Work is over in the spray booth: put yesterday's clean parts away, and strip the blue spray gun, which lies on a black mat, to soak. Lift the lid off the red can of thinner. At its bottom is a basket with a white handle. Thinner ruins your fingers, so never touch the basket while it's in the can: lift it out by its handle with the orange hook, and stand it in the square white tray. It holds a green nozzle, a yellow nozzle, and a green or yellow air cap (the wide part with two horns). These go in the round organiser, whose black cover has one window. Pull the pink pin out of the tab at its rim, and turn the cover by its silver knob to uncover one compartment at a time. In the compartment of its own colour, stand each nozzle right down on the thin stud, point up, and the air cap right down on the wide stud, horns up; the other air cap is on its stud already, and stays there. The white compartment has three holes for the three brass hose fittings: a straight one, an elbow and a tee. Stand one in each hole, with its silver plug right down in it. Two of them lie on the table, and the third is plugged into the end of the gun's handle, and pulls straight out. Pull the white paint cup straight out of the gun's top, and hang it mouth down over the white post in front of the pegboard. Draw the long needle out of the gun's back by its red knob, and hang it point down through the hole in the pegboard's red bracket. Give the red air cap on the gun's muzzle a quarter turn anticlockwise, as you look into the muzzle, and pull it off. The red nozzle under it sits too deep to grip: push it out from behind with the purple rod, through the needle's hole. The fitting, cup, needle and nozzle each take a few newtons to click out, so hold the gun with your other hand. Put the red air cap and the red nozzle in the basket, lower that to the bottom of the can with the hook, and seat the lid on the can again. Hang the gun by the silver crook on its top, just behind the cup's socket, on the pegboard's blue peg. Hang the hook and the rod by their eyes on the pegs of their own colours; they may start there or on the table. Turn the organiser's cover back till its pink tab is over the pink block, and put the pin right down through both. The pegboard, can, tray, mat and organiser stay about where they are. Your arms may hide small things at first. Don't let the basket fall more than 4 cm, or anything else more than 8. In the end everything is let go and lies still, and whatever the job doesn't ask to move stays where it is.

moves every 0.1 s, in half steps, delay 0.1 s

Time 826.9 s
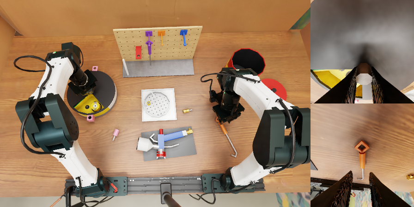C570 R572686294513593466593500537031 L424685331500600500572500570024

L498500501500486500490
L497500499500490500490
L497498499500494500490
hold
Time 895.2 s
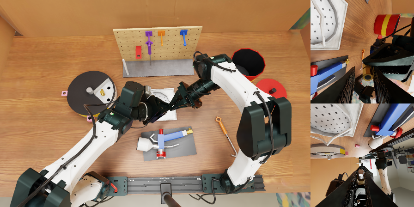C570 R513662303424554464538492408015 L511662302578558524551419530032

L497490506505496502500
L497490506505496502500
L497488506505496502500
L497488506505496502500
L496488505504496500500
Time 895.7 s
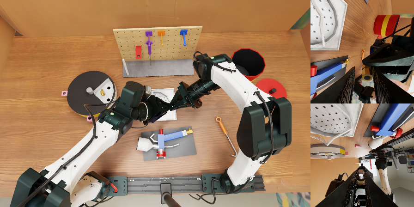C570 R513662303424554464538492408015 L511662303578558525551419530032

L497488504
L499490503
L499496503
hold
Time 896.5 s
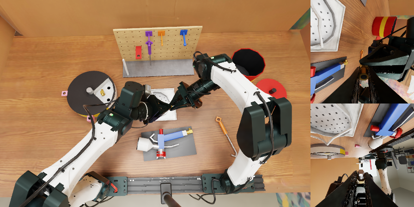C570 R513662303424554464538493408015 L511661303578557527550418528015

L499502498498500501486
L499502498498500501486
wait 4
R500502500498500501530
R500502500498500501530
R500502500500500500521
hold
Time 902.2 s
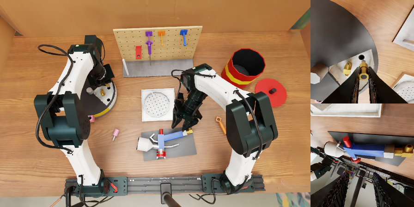C570 R521679286464572441591540493043 L442684340502600505591496541016

R508506482532448512500 L494510497
R508508482531448510500 L496500497
R508510482528448509500
R508510482528450509500
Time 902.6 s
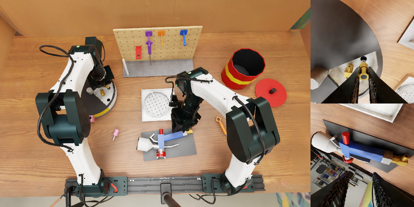C570 R521681284474579445587544522043 L441686339501600503591498541016

R507510484528450509500
R507510484528450509500
R506508485527448508500
R506508485527448508500
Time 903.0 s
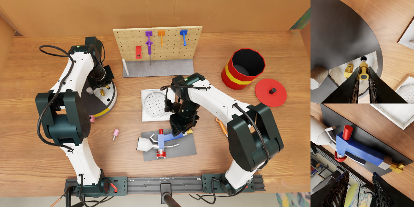C570 R522683282482585451576543548043 L441686339501600503591498541016

R505508488527448508500
R505506488527450508500
R503506489527450508500
R503506489527450508500
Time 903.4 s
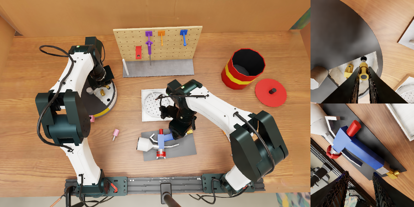C570 R522684280489591460559538571043 L441686339501600503591498541016

R502506492527450508500
R502504492526450506500
R502504492526450506500
R501504493526450506500
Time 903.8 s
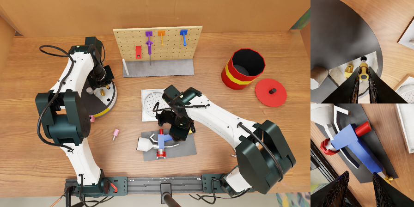C570 R521686280492596472538529588043 L441686339501600503591498541016

R501502493528450505500
R499502494528450505500
R497500495526450506500
R496500497525450504500
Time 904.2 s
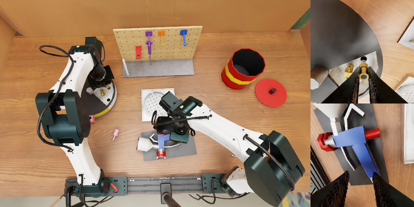C570 R520686280492599485514516598043 L441686339501600503591498541016

R495500498525450504500
R495498498527450503500
R494498501522458502500
R493498504514468501500
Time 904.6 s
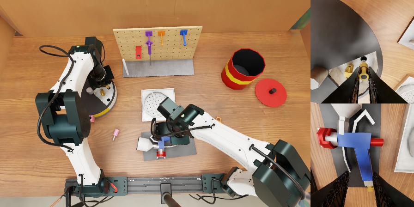C570 R518686280490599496490503599043 L441686339501600503591498541016

R491498505511476499500
R490498506509478500500
R490498503507484501500
R492498502505490502500
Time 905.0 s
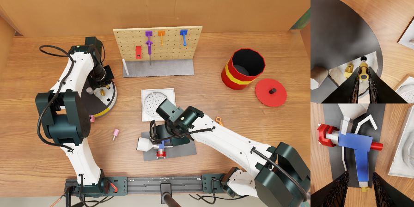C570 R517685281490599500479498598043 L441686339501600503591498541016

R494498501503494501500
R496498500
R496498500
R496498500
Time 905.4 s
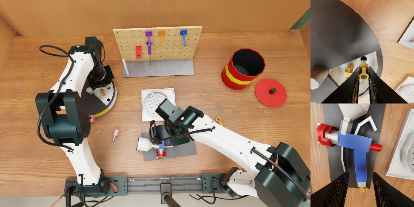C570 R516685281489599501476497597043 L441686339501600503591498541016

R496498500
hold
hold
hold
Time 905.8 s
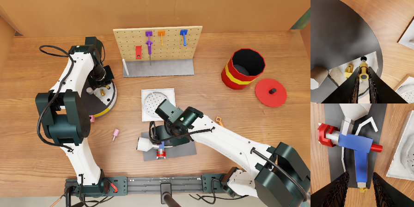C570 R516685281490599501475496597043 L441686339501600503591498541016

hold
R500508500498500497500
R501516497495500496500
R500538496496502493500
R499554494496504493500
R505552488495504491500
R516554480491506489500 L500506500
R515552482492506491500 L500512500497500499490
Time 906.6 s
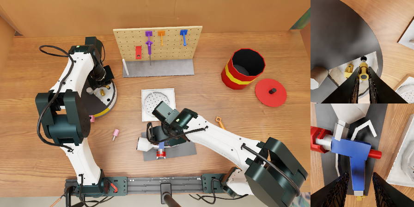C570 R514690282489599503474495596043 L441686339501600503591498541016

R515550485493506492500 L501514497
R518546483492506491500 L501520497
R516542484492506491500 L501524497494500501490
R516540484493506492500 L500528496493500499490
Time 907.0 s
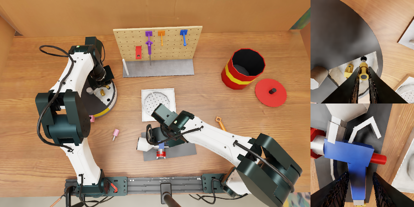C570 R513694282490599503474494596043 L441686339501600503591498541016

R517536486493506492500 L500528496493500499490
R517524486494504494500 L500534496491500500490
R513516490496504497500 L502540495490500499490
R513512490 L501542493490500499490
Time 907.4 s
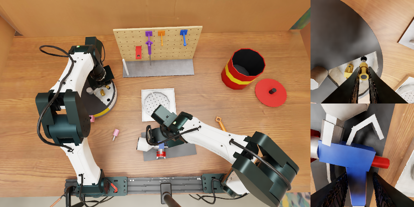C570 R513696282490599503475494597043 L441687339501600503591498541016

R513512490496504497500 L500536496491500500490
R515512489495504496500 L500534496491500500490
R515512489495504496500 L500534496493500499490
R515512489495504496500 L500534496493500499490
R515512489495504496500 L500534496491500500490
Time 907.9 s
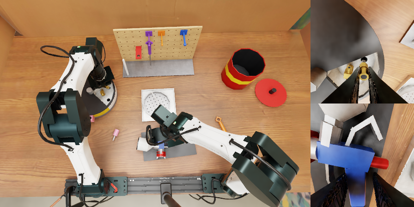C570 R513697282489599504475494597043 L441687339501600502591498541016

R513510490496504497500 L500534496491500500490
R508506493 L500532496493500499490
R505502497 L500532496493500499490
L500532496493500499490
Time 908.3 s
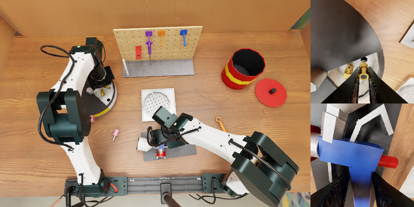C570 R514698281491600502476496597043 L441687339501600502591498541016

L500532496493500499490
L500532496493500499490
L500532496493500499490
L500532496493500499490
R500498500500500500460 L500532496493500499490
R498498501500500500460 L500532496493500499490
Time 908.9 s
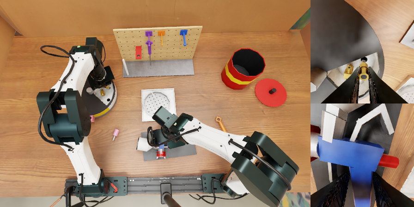C570 R514698281491600502476496597035 L441687339501600502591498541016

R497498499500500500473 L500532496493500499490
R498498501500500500473 L500532496493500499490
R498498501500500500473 L500532496493500499490
L500532496493500499490
L500532496493500499490
L500532496493500499490
L500532496493500499490
R488482511506500506490 L503518498496500500490
R477464520509500511490 L505504502500502500490
R479442519509500511490 L505492504504502500490
R480420518508500509490 L505478504507502501490
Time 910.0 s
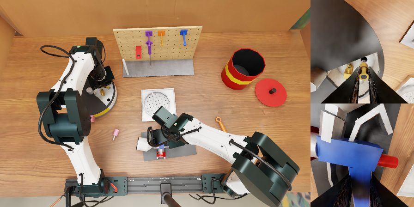C570 R514697281491600502476496597028 L441687339501600502591498541016

R478416517509500511490 L505474504507502501490
R475424521511500512490 L504470507509502500490
R476436518509500511490 L504466507510502501490
R481446515508500509490 L504464507512502500490
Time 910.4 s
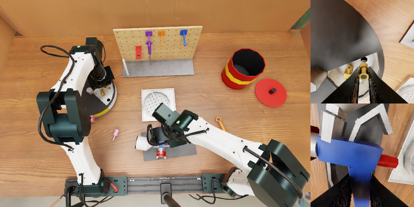C570 R514688281490600503476495597028 L441687339501600502591498541016

R481452515508500509490 L504462507512502500490
R481456515508500509490 L504462507512502500490
R485462513507500508490 L505466504510502501490
R489466509505500504490 L505472504507502501490
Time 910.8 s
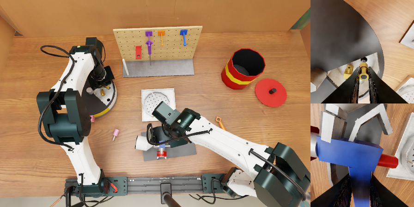C570 R515685280491600502477496597028 L441687339501600502591498541016

R492468507502500503490 L505478504507502501490
R492470507502500503490 L504482503504502500490
R486470512506500506490 L504482503
R483472514507498508490 L505480504
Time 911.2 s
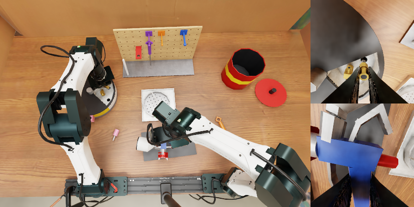C570 R516684279494600500477499597028 L441687339501600502591498541016

R481474515507498508490 L505480504
R483474514507500508490 L505480504
R483476514507500508490 L505482504507502501490
R483476514507500508490 L505482504507502501490
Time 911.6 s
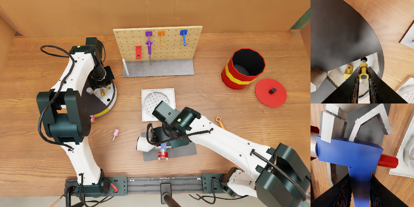C570 R516683279494600500477499597028 L441687339501600502591498541016

R486480512506500506490 L504482503
R491486508505500504490 L501486502
R496494505 L500494500
hold
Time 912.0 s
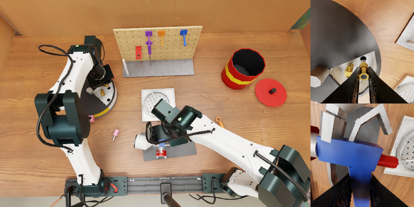C570 R514681281491600502477496597028 L441685340501600505591497540016

L500506496
L501504497
hold
hold
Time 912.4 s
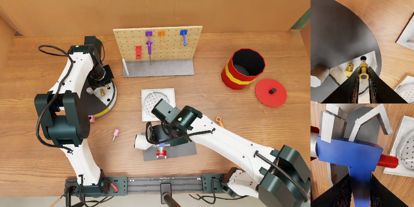C570 R514681281491600502477496597028 L441685339501600505591497540016

hold
L499506503
L500512504
L499512503
L500512500
L501512497
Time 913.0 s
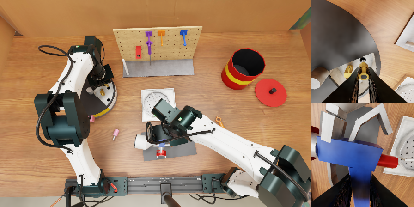C570 R514681281491600503477496597028 L441685340501600506591497540016

L501512497
L501510497
L501510497
L499510498
L499510498
L501510497
L501508497
L499508498
L500508500
L500508500
L500508500
L500506500
L500504500
hold
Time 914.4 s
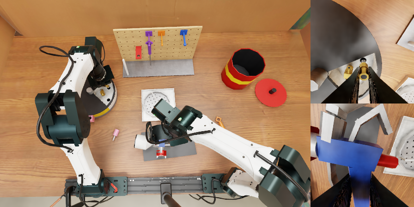C570 R514681281491600503477495597028 L441686340501600505591497540016

hold
hold
L500506500497500499490
L501514497496500500490
L501516497496500500490
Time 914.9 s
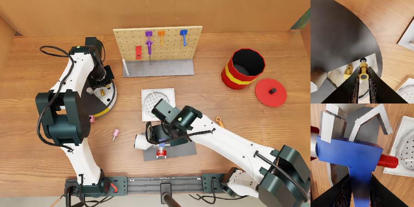C570 R514681281491600503477495597028 L441687340501600504591497540016

L500514500496500500490
L501514497
L501518497496500500490
L501516497496500500490
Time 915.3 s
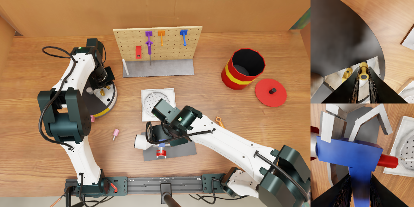C570 R514681281491600503477495597028 L441690340501600502591498540016

L500516496
L501512497
L500506496
L500504496
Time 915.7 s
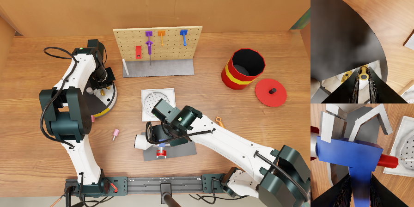C570 R514681281491600503477495597028 L441691340501600501591498540016

L500504496
L500504496
L500504496
L500504496
L501504497
L501504497
L501504497
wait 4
R501508497496500497490
R503518496493500495490
R506508499486512496490 L499502498497500499514
R509500500481522495490 L501502497497500499510
R504492503476534498490 L500502500497500499508
R496490505473542501490 L499490507
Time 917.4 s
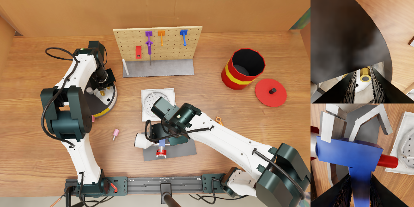C570 R515679281494600499482500598028 L441694338501600498591500540026

R491490508471546502490 L500484509
R489492504469548501490 L500484509
R485494506467550502490 L501470511509500500500
R483494507467550502490 L500456512512500500500
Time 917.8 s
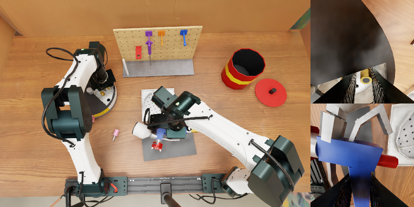C570 R515676284493599490504511599028 L441694338501600498591500540026

R480494509467550502490 L501444511513500499500
R478494510467550502490 L500430509516500500500
R476496511467550502490 L501414511519500501500
R476498511465550503490 L500406509521500500500
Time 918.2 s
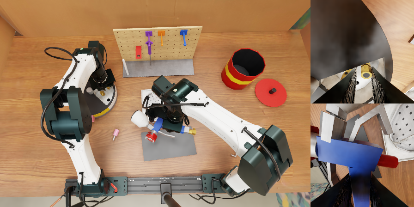C570 R512673287490597479528523593028 L441691338501600498591500540026

R476498514465550503490 L500402509523500501500
R472498516465550503490 L500398509525500500500
R471498514468546504490 L516400491529496498500
R470500512468544504490 L533406472531494494500
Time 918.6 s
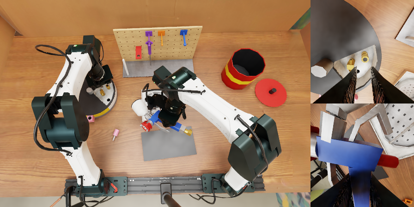C570 R509671291484594471549533581028 L441680337501600506591497540026

R476502506471536505490 L537426463526492493500
R477502508472536504490 L542434456525490491500
R478502510471534502490 L543442451527486487500
R476502511472534504490 L543442446527486487500
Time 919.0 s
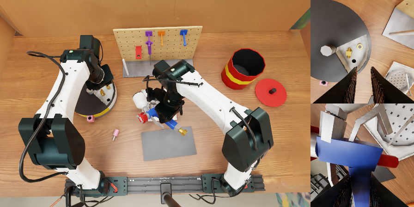C570 R506670294478591466562540567028 L446669332501598519590491542026

R476504514471536505490 L547436444531484485500
R474504515470538503490 L548438443532482484500
R476502514472534504490 L543452446526484485500
R472502516471536505490 L543456446528482484505
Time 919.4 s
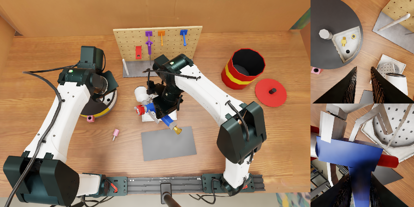C570 R503669297472588462572545552028 L453660324505593535587479544026

R470502517468538504490 L544460443531482485505
R472504516471534505490 L536466445525482488500
R470506517470536503490 L530466451525480488500
R466504521468540504490 L526472453525478488500
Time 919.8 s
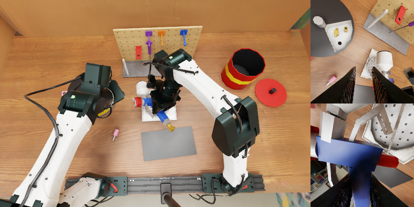C570 R500668301465585460580549535028 L462654315509586550583466544030

R459504530466546505490 L532476443530478488500
R459504532464548506490 L535472439533476486500
R468506525469536506490 L520478454526476490500
R468506525469536506490 L517482456526472490500
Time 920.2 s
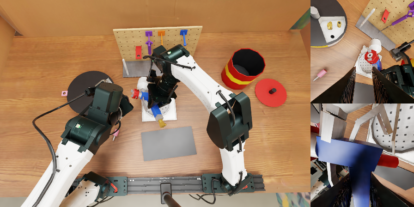C570 R495668306457581459585551513028 L470649306512577563579454541030

R464506529470538508490 L520488454530472488500
R469506522472532507490 L512492461526474490500
R467508523473532506490 L505490468525472488506
R468508525474530507490 L504494470525472491506
